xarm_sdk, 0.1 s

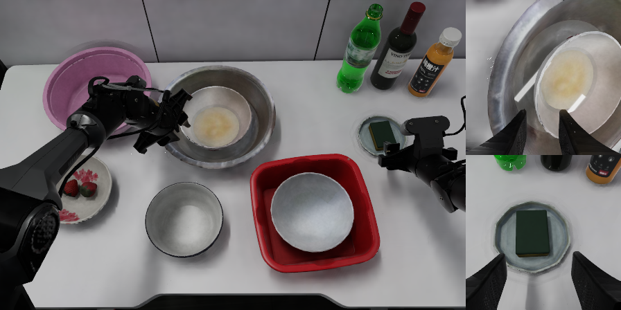R 416 -329 76, 72 5 -69, 10 -99 3, 58. L 432 135 116, 30 -29 -91, 63 -66 42, 28. Camera 2 1 846, 45 3 -89, 2 -100 -2
right.set_servo_cartesian([416.2, -329.5, 76.4, 177.5, -46.3, 7.6])
right.set_gripper_position(490)
left.set_servo_cartesian([431.6, 135.3, 115.7, 155.4, -1.0, 44.3])
left.set_gripper_position(240)

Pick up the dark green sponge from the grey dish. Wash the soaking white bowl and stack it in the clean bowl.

right.set_servo_cartesian([416.5, -329.7, 76.6, 177.6, -46.4, 7.5])
right.set_gripper_position(483)
left.set_servo_cartesian([428.5, 134.5, 112.6, 156.1, 0.0, 44.2])
left.set_gripper_position(236)
